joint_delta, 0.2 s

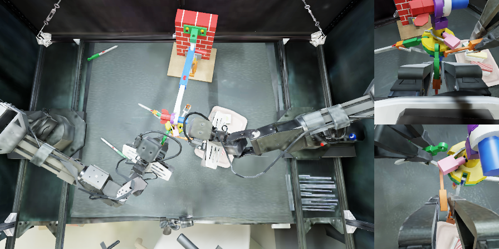R joints 16 -8 27 -40 35 57, -52 -27 215, 17 71 -69, 97 -24 -1, 8. L joints -33 10 12 60 79 -112, -51 52 203, 73 -44 -52, -51 -86 0, 7. Camera -165 -10 877, 23 -1 -97, -1 -100 1

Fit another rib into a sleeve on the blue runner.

R498498505499499499492 L521490476448485540493
